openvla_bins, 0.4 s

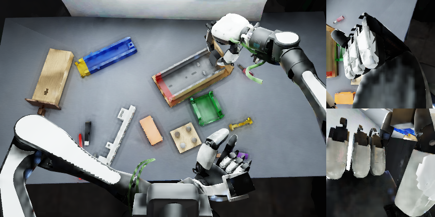R 170 -171 871, -55 54 64, 50 83 -27, 33, tips 39 100 69, 40 43 77, 25 72 4, 39 72 -9, 55 69 -26. L 160 67 654, 3 -91 41, 61 34 72, 31, tips 30 -98 70, 31 -43 70, 17 -69 6, 32 -69 -7, 46 -70 -20. Camera 867, -2 -29 -96

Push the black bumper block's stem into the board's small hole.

127 127 131 128 128 128 0 128 128 128 128 128 128 128 128 128 128 128 128 128 128 128 128 128 128 128 128 128 98 128 128 128 128 128 128 128 128 128 128 128 128 128 128 128
